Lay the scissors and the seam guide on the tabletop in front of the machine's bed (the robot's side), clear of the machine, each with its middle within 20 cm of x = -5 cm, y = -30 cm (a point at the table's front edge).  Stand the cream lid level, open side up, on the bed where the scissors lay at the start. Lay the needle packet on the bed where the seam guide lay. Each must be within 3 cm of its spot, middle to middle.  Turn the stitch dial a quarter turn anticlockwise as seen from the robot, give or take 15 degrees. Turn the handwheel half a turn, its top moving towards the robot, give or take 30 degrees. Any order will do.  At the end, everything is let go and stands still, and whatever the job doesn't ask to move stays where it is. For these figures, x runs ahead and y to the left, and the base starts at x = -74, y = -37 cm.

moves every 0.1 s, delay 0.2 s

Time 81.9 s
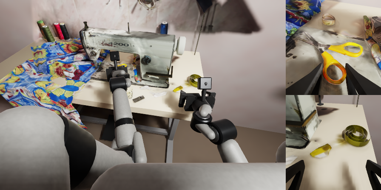C546 R553608361500527596600500500089e576609236 L466615410487537592599499514033e489599281

R503493507497494508500 L489499472501503500490
R504492507499496505500 L489500477
R502493506499496505500e502499505 L493503477499503500490
R501494506498494509500 L494499472500505499490
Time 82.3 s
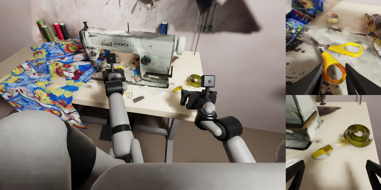C546 R555606363494529596600507505089e579608238 L461616402488537592599501513033e487603275

R504492508497494511500 L488493467502504500490
R501492508497493511500 L488501465500504500490
R501489509498493511500e485505510 L488503464499505500490
R502491508497493510500e484505511 L489499465500505499490
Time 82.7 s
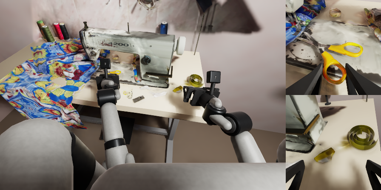C546 R555605364483531594598518512089e579608240 L458615392493537593600501507033e484608266

R500490506497492513500 L488501465500504499490
R500488506497492513500 L490506465500504499490
R500491505498494510500 L493506474500503500490
R499488504498493512500 L497511481
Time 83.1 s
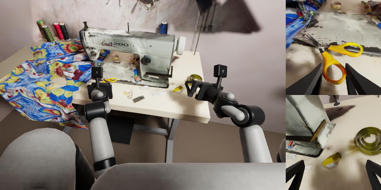C546 R556602367469531590592534520089e575609244 L453616379499537593600500501033e481612253

R499487502496490515500 L501515484
R499483501496490516500 L502509491e496500486
R496481500497490516500 L501506496e494499493
R496481499497490516500e504494517 L500502499
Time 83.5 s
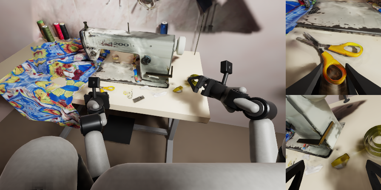C546 R557598367454529584582550528089e575609250 L452622371501538593600501499033e480613245

R497482498496490516500e507493517 L500502500
R498483498496489515500 L500501500500500499515
R499483498496490515500 L500500500500500499515
R498482498497490515500 L500486498500500499511
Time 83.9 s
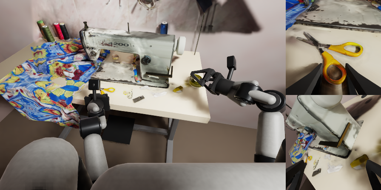C546 R555591366437521574563569535089e575607256 L452623370501537593600501499034e479613243

R497481498497490515500 L501474496
R498487499498494510500e513492506 L501476497
R499487500499495509500e517491501 L497486507501503500513
R499492498497494508500 L494493514499504500513
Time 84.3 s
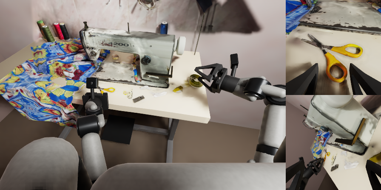C546 R554586365424511564544581538089e577605263 L451619368500538592600501499046e478613244

R500494499496495508500 L492492516500504500507
R500492500498496505500e515492500 L498492512500503499500
R500490500499496507500e520489499 L500495506
R501492499498495507500 L502497502
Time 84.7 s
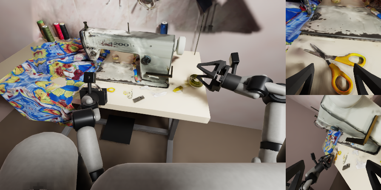C546 R554583364419504558531587538089e581603264 L448616373504539592600501495058e475613248

R500490499498494509500 L502498501e494499498
R498490499498495507500 L502498500e494499498
R498490498499495507500e516490500
R499491498498495507500e519488498 L500497501
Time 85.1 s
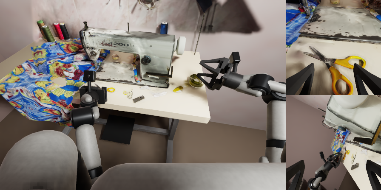C546 R554580364415497553520590538089e586600264 L449616374506539592600501494058e473612249

R502492499498496507500 L500498501
R501494501499498504500 L500498500
R499495501
R500496500
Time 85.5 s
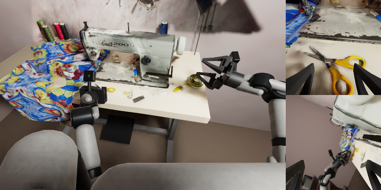C546 R553578363413491548511593536089e590597265 L449615374506539592600501494058e473612249

R500497500
R500498501
R500498501
R500497500
R500497500
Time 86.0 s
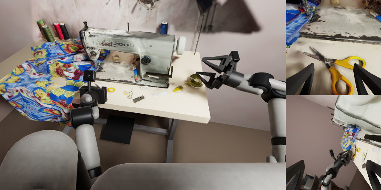C546 R553577363413490548509593536089e590597265 L449615374506539592600500494058e473612249

R500498500
hold
hold
hold
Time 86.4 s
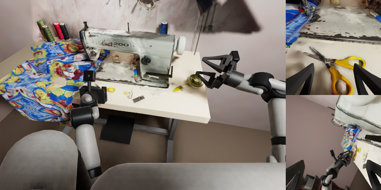C546 R553577363413490548509593536089e590597265 L449615374506539592600500494058e473612249

B505497501
B510496502
B514494502
B517493502
B518493502
B518493503
B518493503
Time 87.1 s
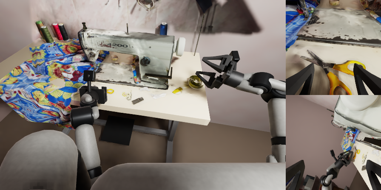C546 R553576367413489548509593536089e590596268 L449614377506539592600500493058e472611252

B518493503
B517493503
B517493503
B517493503
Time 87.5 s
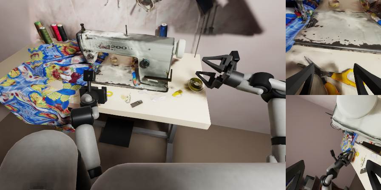C546 R557576362412489546508593537089e596597265 L452615371504539592600500495058e478612246

B518493503
B518493503
B518493503
B518493503
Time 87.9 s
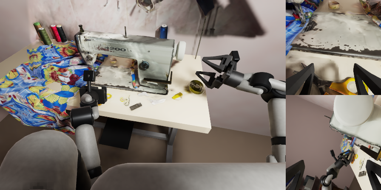C546 R554580365413489548509593536089e590601266 L449619375506539592600500494058e473616250

B518493503
B518493503
B518493503
B517493503
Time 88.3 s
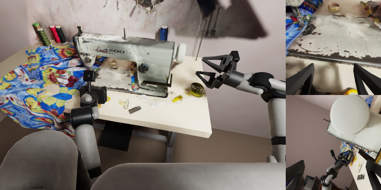C546 R554575365412489547508593536089e591596267 L449614375505539592600500494058e474611250

B517493502
B517493503
B518493503
B518493503
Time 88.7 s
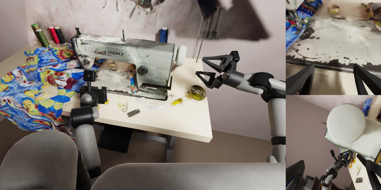C546 R549574365413489548509593536089e586594266 L445612376507539592600500493058e468609251

B518493503
B518493503
B518493503
B517493503
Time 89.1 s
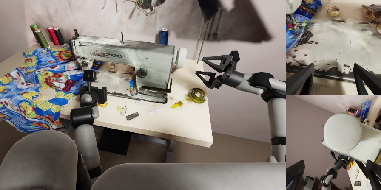C546 R557575360413489548509593536089e593595261 L452614371507539592600500493058e475611246

B517493503
B517493503
B518493503
B518493503
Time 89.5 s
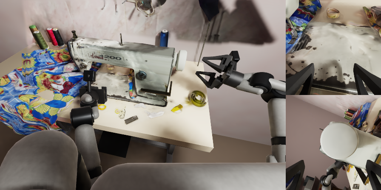C547 R555575365413489548509593536089e591596266 L450614375506539592600500493058e474611250

B518493503
B513495502
B508497501
hold
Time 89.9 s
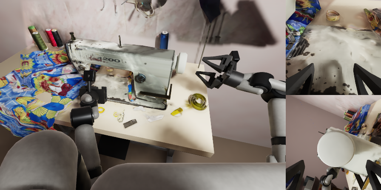C546 R557580364413489548509593536089e594601265 L453619375506539592600500493058e476616249

hold
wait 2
L505499500501498500500
L510500500501495499500
L514502502500493499500
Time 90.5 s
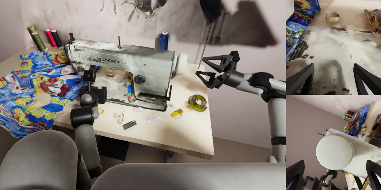C545 R555581361414489549509593536089e590601262 L450619373507539592600500493058e473616248

L511504502500492500500
L506505505500495500500
L502509507499497500500
L499509509
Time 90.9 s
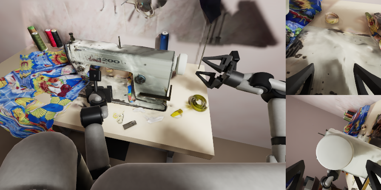C545 R555581361414489549509593536089e590601262 L456620375500538593600499501058e477616249

L499506511
L498503512
L498503512
L497501511
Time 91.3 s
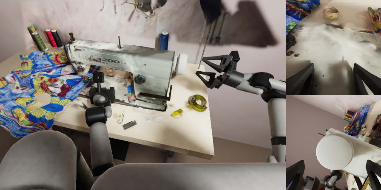C545 R555581361414489549509593536089e590601262 L457625378499539592600498502058e479616251

L497502510
L497502511
L497502511
L497502512
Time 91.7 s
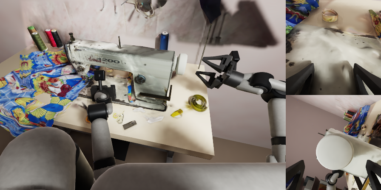C545 R555581361414489549509593536089e590601262 L457625382499538592600498502058e479615255

L497501513
L497501516
L497501519
L497501520
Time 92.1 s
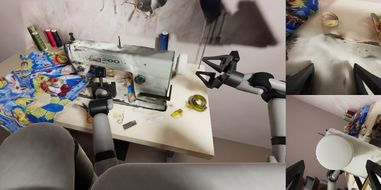C545 R555581361414489549509593536089e590601262 L457625388499538592600499502058e478614260

L497501520e494492519
L497499521e494491519
L498499520
L498499520
